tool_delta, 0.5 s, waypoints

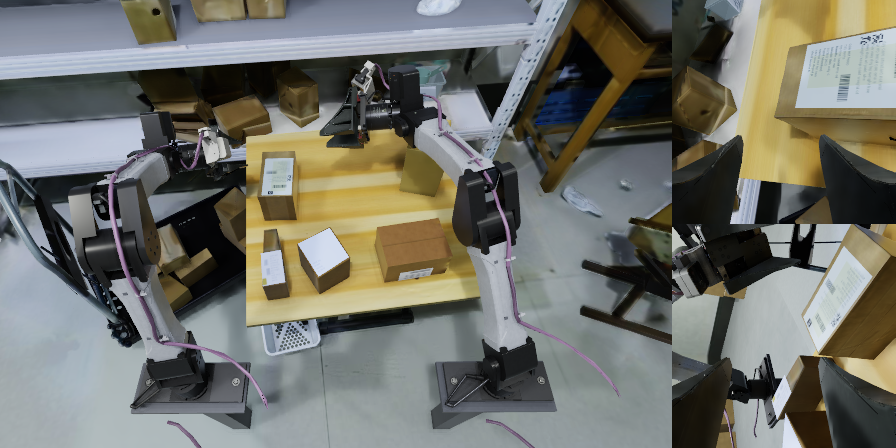R -20 632 656, -98 19 10, 21 91 36, 61. L -232 691 658, 88 24 42, 22 56 -80, 54. Camera 849, 0 84 55, 100 0 0

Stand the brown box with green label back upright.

R525511336488526561499 L551481624500504457466
